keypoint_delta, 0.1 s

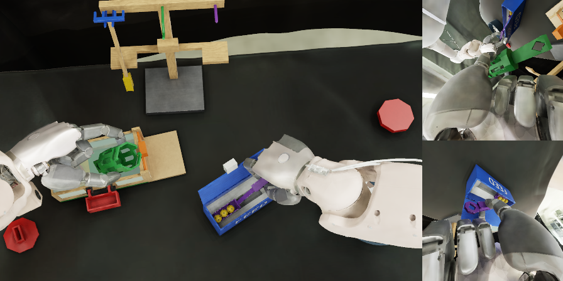R 100 946 235, -10 99 3, 50 8 -86, 10, tips -40 -88 195, -39 -105 194, -22 -78 97, -3 -80 91, 16 -86 80. L -160 815 239, 81 58 -10, 12 0 99, 41, tips -47 72 197, -46 125 198, -25 79 98, -3 80 94, 15 86 83. Camera 1055, 0 95 32, 100 0 0

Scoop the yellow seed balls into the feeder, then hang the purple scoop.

R516496511486499481476497497t500500500i500500500 L500500500498501482502501518t500500500i500500500
